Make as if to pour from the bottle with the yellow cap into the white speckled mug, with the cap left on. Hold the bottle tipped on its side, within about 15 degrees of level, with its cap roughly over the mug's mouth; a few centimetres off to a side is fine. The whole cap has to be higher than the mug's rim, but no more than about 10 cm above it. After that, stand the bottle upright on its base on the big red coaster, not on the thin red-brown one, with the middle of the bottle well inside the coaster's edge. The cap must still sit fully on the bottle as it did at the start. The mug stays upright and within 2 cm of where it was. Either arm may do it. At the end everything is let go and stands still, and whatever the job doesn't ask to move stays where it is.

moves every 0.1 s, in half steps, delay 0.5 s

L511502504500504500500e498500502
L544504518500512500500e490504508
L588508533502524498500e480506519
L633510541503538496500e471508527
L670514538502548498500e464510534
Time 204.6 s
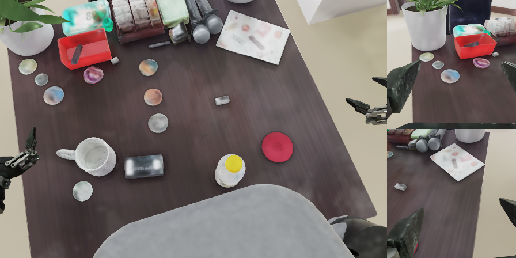C572 R599673331451558565580499560089e632637192 L399676307497529596600500503088e430683156

L694516528502556500500e458510541
L714520509502562500500e454508545
L720522483502566500500e451504548
L717530456498566502500e451500548
L700534433497564504500e451498548
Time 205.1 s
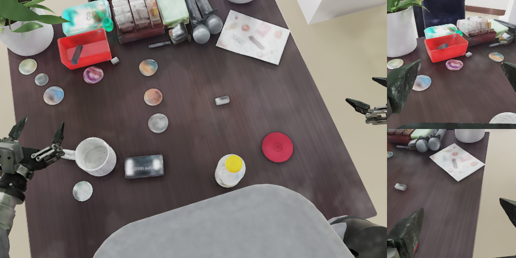C572 R599673331451558565580499560089e632637192 L424678314521528594598499478088e425684161

L679534413497564504500e454494545
L655536401497560504500e458492541
L620538403497550506500e465492537
L591536410495542505500e471492527
L563526428497532504500e478492523
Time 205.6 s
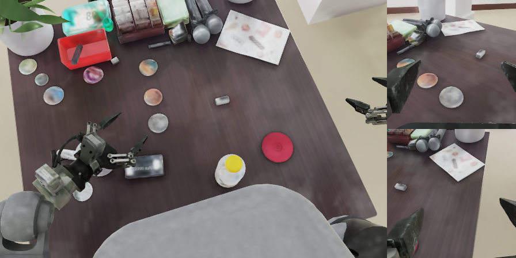C572 R599673331451558565580499560089e632637192 L476685308568529568571501429088e414685172

L534516455497518504500e485494514
L513508482498508502500e495498505
L503500496
hold
hold
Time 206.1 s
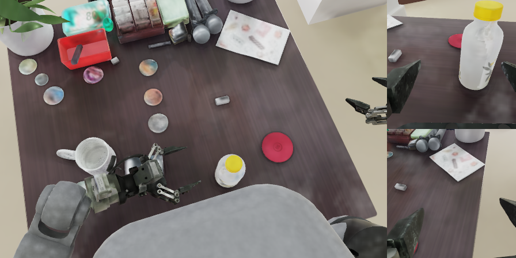C572 R599673331451558565580499560089e632637192 L505693286588533533535500406088e406683180

hold
L528514503
L554528503
L543518499
L540520505
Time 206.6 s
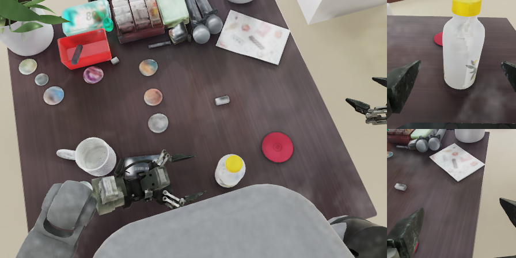C572 R599673331451558565580499560089e632637192 L507694284589534530532500405088e405684182

L550530515
L559530512
L553528513
L543524511
L535520510
L525516508
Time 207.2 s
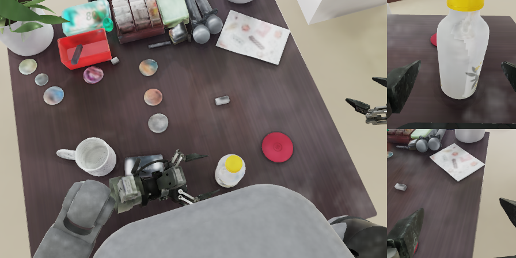C572 R599673331451558565580499560089e632637192 L518701286589534530532500405088e410689185

L519512507
L510506504500500500460
L504502501500498500460
L500502500500498500460
L500502498500500500460e491496503
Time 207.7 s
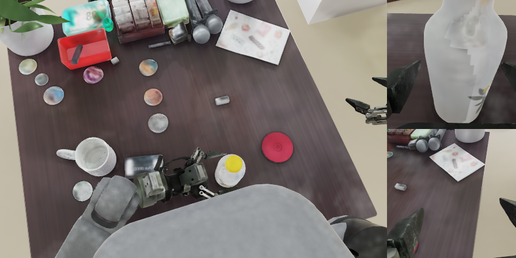C572 R599673331451558565580499560089e632637192 L528706288589534530532500405088e417695190

L500502498500500500460e491496505
L500502500500500502460
L500490500
L500478500
L500440500
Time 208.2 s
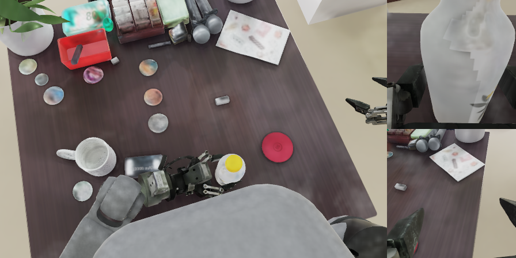C572 R599673331451558565580499560089e632637192 L530707289589534531533500405067e418696191

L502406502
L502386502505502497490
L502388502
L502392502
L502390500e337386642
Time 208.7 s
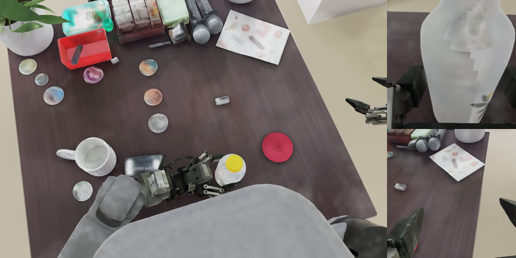C572 R599673331451558565580499560089e632637192 L529703288588536530533498406066e416696194

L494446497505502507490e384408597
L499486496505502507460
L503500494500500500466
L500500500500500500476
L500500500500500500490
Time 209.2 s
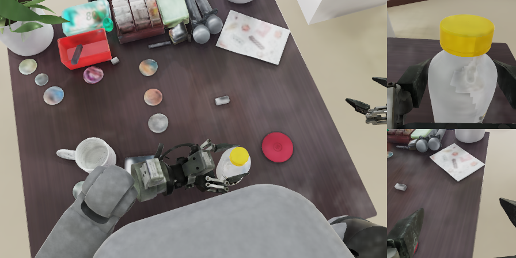C572 R599673331451558565580499560089e632637192 L530676289590532530533497406051e409693208

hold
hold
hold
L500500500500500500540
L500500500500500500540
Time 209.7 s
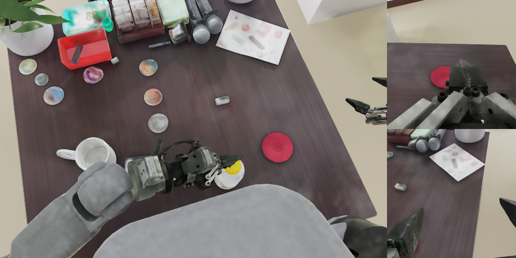C572 R599673331451558565580499560089e632637192 L530674289589534530532500405000e398684217

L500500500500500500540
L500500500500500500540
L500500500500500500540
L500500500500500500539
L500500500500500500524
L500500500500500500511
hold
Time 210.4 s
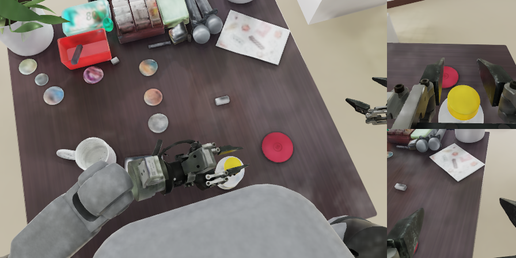C572 R599673331451558565580499560089e632637192 L530674289589534530532500405048e398684218

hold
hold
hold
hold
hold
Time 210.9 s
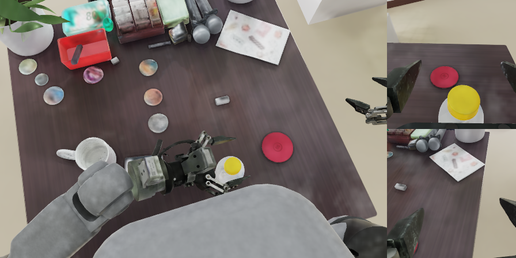C572 R599673331451558565580499560089e632637192 L530674289589534530532500405087e397684217

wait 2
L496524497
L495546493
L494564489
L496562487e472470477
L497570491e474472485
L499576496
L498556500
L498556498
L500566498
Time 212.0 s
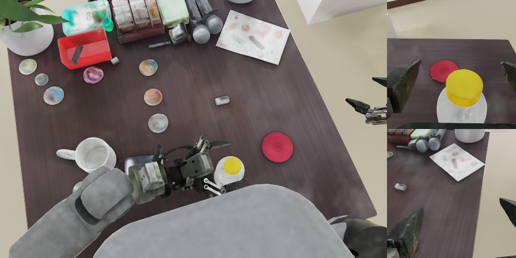C572 R599673331451558565580499560089e632637192 L529684288589533531533501405087e395682212

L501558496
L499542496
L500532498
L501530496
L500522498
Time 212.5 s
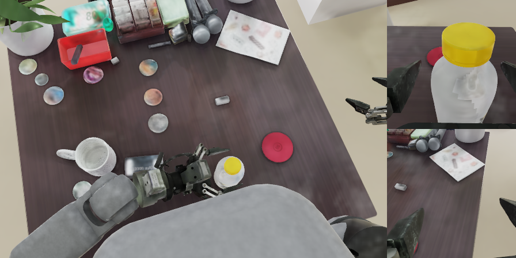C572 R599673331451558565580499560089e632637192 L529698288589533531532501405087e393679209

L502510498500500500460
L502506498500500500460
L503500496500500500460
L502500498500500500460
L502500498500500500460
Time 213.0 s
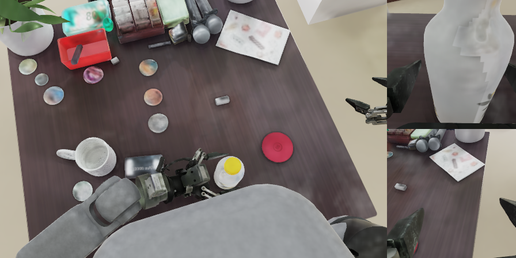C572 R599673331451558565580499560089e632637192 L528706288589534531533500405087e393680207

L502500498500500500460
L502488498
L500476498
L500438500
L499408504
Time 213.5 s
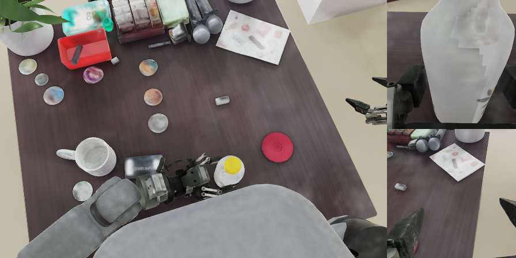C572 R599673331451558565580499560089e632637192 L528707288589534531533500406066e393680207

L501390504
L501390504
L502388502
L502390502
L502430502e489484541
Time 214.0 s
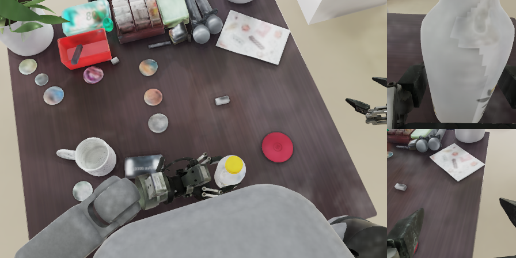C572 R599673331451558565580499560089e632637192 L528698287589535530533499406066e393679209

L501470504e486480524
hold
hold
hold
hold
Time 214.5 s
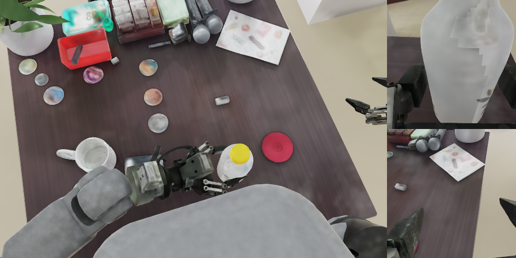C572 R599673331451558565580499560089e632637192 L529674288589534531533499406065e393679216

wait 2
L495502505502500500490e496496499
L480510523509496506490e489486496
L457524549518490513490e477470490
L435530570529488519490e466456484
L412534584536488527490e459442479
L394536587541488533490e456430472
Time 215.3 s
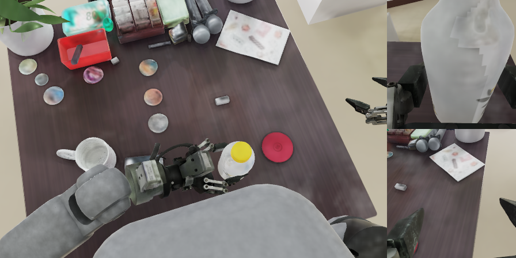C572 R599673331451558565580499560089e632637192 L528674288589534531533501405065e390675218

L375532588548490541490e458420464
L362528580549494547490e459414456
L352526570548498553490e464408451
L344522556547504557490e471404444
L339522541540508560490e480404440
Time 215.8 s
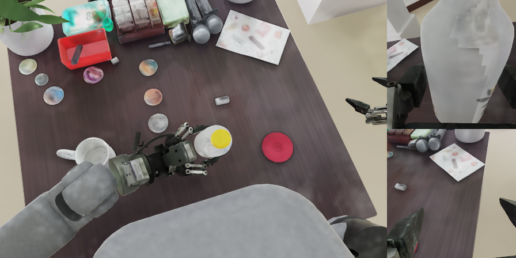C572 R599673331451558565580499560089e632637192 L510680305578538549538534414065e383664213

L335524526534510563490e489408437
L336522510528512564490e497414437
L340522497520510562490e505422438
L348518488512510559490e510432443
L365516481506508550490e513444449
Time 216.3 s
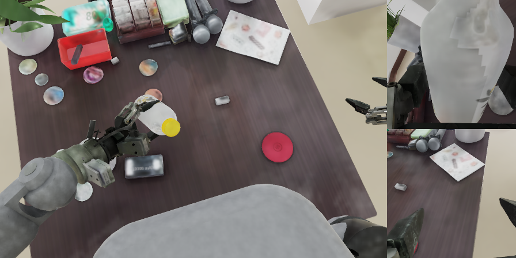C572 R599673331451558565580499560089e632637192 L473685321559545567508579440065e375642200

L381510481503506541490e513456458
L410510482501504531490e511468470
L443504490501502518490e507480483
L478502496499500508490e503492494
L494500501
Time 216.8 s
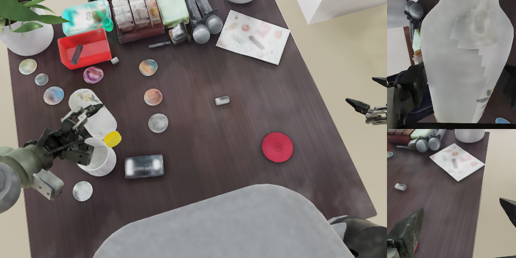C572 R599673331451558565580499560089e632637192 L436689319539560570458579455066e375623186

hold
hold
hold
hold
hold
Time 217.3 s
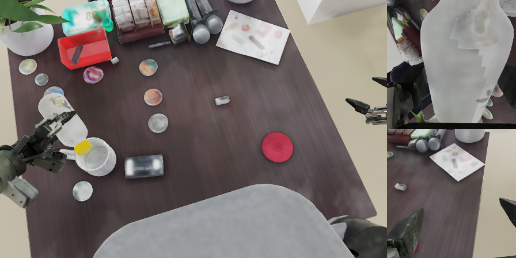C572 R599673331451558565580499560089e632637192 L424690317531566569446572456066e377617181

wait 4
L508500503501500496490e500502502
L530500511500500486490e496514513
L561500523501498472490e489530527
L592498532501496460490e487546542
L615496538498498451490e486558558
L635492542494498442490e487570575
L649490544489496435490e491578588
L659486544485496432490e499582599
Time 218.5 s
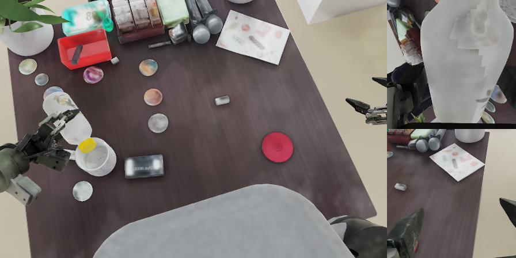C572 R599673331451558565580499560089e632637192 L430690319537562569454577456066e376622185

L668488539477496433490e509582611
L671492530471498436490e520580619
L677494519466500441490e531576623
L679504507460502448490e545570626
L682512491457506454490e555562627
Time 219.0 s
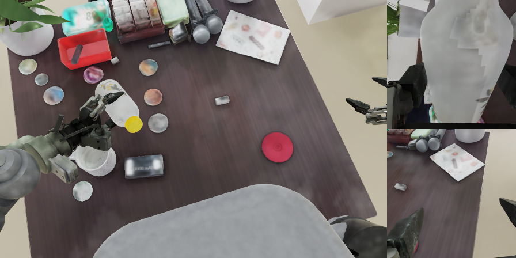C572 R599673331451558565580499560089e632637192 L466687330562538568502586449066e375638204

L679522476456508464490e564552623
L673530461454510474490e571542616
L666530444457512480490e577534607
L650534433459514489490e577526593
L630536427464514496490e573518580
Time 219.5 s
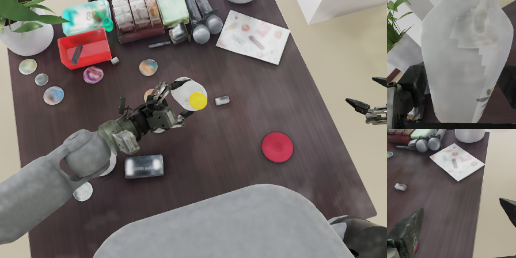C572 R599673331451558565580499560089e632637192 L512687334578522558541552425066e383657234

L609530432470512499490e567510569
L586528438476512500490e556504552
L559522453483508503490e540502537
L531516475491504503490e523500520
L512504490e508498510
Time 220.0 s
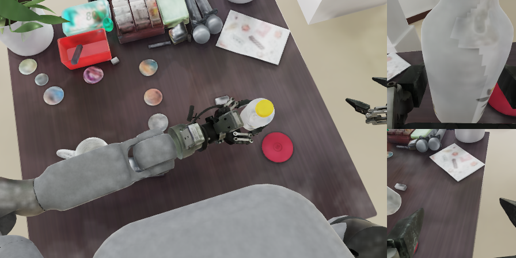C572 R599673331451558565580499560089e632637192 L552695319587529540538512408066e401666259

L500506500
hold
hold
hold
hold
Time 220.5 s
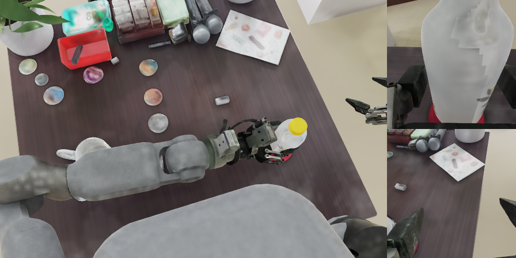C572 R599673331451558565580499560089e632637192 L566699309589534530532500405066e411668269

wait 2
L500518502
L500536502
L498536498
L499522496
L501510496
L500510498
L500506498500500502523
L500502498500500500523
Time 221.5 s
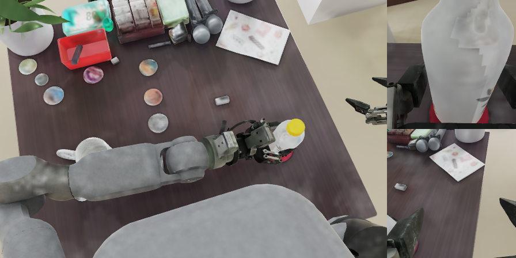C572 R599673331451558565580499560089e632637192 L566704309589534531533500405066e411668268

L501500496500500500521
L501502496500500500508
L501502496
hold
hold
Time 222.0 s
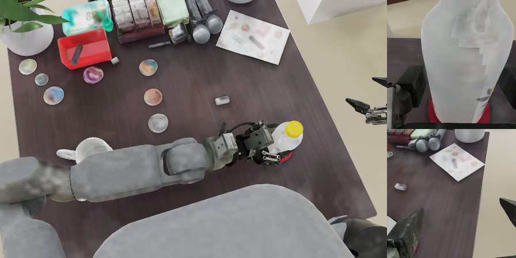C572 R599673331451558565580499560089e632637192 L566705310589534531533500405080e411669268

hold
L490492496
L481482495
L461460489
L446442484
L436428481
L433422478
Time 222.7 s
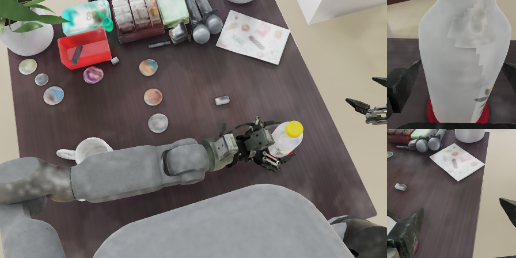C572 R599673331451558565580499560089e632637192 L565705309589534531533500405088e409668267

L443430480
L454444482
L477468490
L492486499
L500496500
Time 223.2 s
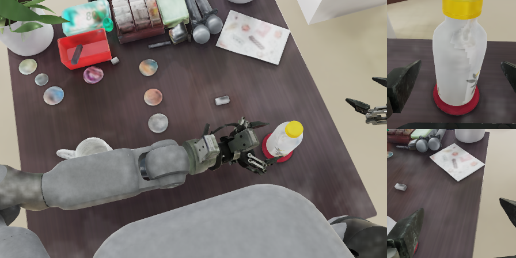C572 R599673331451558565580499560089e632637192 L551693305589535531533500406088e399662261

hold
hold
hold
hold
hold
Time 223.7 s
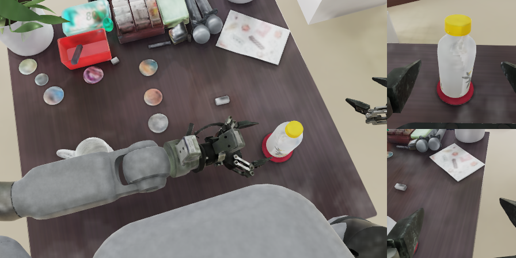C572 R599673331451558565580499560089e632637192 L546686302589534531533500406088e392656256

hold
hold
hold
hold
hold
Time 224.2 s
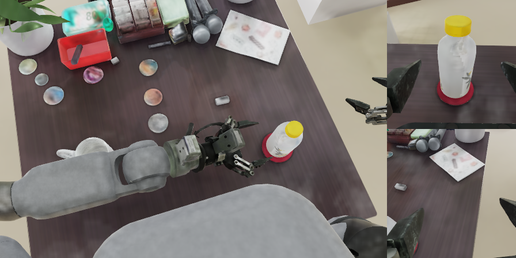C572 R599673331451558565580499560089e632637192 L545686303589534531533500405088e392656257

hold
hold
hold
hold
hold
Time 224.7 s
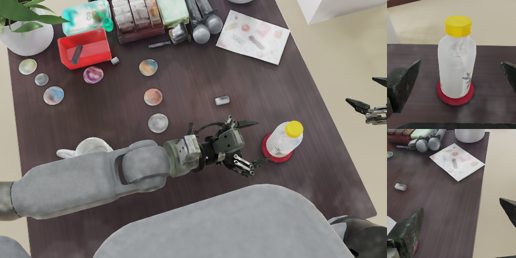C572 R599673331451558565580499560089e632637192 L545686303589534531533500405088e392656257

done
